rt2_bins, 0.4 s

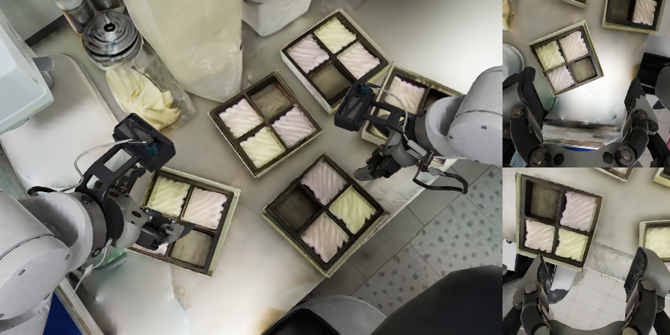R 280 -308 176, 32 21 -92, 33 -94 -10, 91. L 401 15 286, 2 -51 -86, -97 -21 10, 92. Camera 225 -2 881, 22 -18 -96, -64 -77 0

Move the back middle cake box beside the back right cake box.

0 95 133 90 126 145 132 88 107 82 59 154 137 88 76
